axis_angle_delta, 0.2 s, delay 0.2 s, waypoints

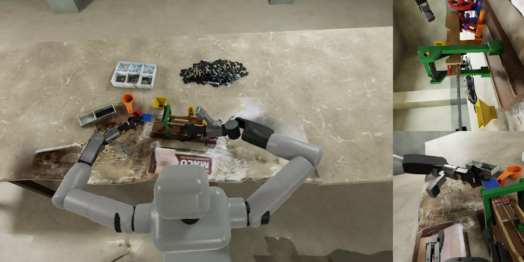R 404 39 171, 15 93 -34, 94 -25 -25, 63. L 541 252 109, 58 -82 -2, 1 4 -100, 2. Camera -122 -22 1145, 48 -1 -88, -5 -100 -1

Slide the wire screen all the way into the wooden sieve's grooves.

right position: 0.0 0.0 0.0; rotation: 0.28 -0.48 -0.83 0.4; gripper: 6.4
left position: -0.1 -0.1 0.3; rotation: 0.75 0.66 -0.06 0.3; gripper: 0.0
